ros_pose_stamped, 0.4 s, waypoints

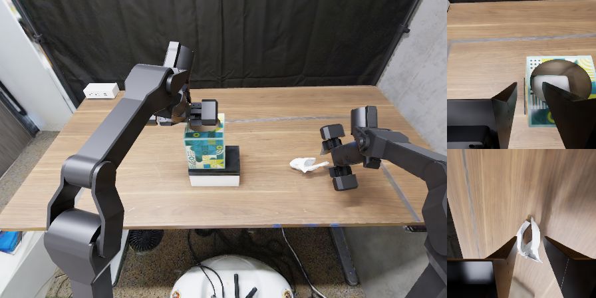R 467 -290 85, 53 11 -84, -83 -14 -54, 36. L 499 133 236, 58 0 -81, -2 -100 -2, 34. Camera 9 27 637, 69 0 -73, -2 -100 -2
right_pose: {position: {x: 0.4667, y: -0.2905, z: 0.0853}, orientation: {x: -0.734, y: 0.617, z: -0.174, w: 0.224}}
right_gripper: {position: 0.0360}
left_pose: {position: {x: 0.4989, y: 0.1325, z: 0.2364}, orientation: {x: -0.952, y: 0.012, z: -0.307, w: 0.005}}
left_gripper: {position: 0.0341}

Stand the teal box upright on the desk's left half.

right_pose: {position: {x: 0.4319, y: -0.2969, z: 0.1524}, orientation: {x: -0.734, y: 0.617, z: -0.174, w: 0.225}}
right_gripper: {position: 0.0364}
left_pose: {position: {x: 0.5160, y: 0.1336, z: 0.2134}, orientation: {x: -0.951, y: 0.009, z: -0.308, w: 0.003}}
left_gripper: {position: 0.0337}
